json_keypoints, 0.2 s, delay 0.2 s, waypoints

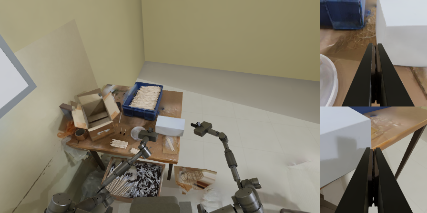R 751 -345 100, 69 59 -42, 65 -76 0, 0. L 694 25 106, 83 -24 -50, -27 -96 2, 0. Camera -118 -5 1234, 70 -3 -71, -3 -100 2
{"right": {"points": [668.9, -415.9, 150.2, 745.0, -337.3, 100.0, 758.0, -352.4, 99.9]}, "left": {"points": [594.7, 54.4, 166.1, 691.4, 15.6, 105.8, 696.8, 34.9, 105.3]}}

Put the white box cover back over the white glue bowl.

{"right": {"points": [689.5, -381.0, 130.5, 765.8, -302.6, 80.0, 779.0, -318.2, 79.9]}, "left": {"points": [639.3, 43.8, 135.6, 736.1, 4.5, 75.8, 741.5, 23.7, 75.3]}}
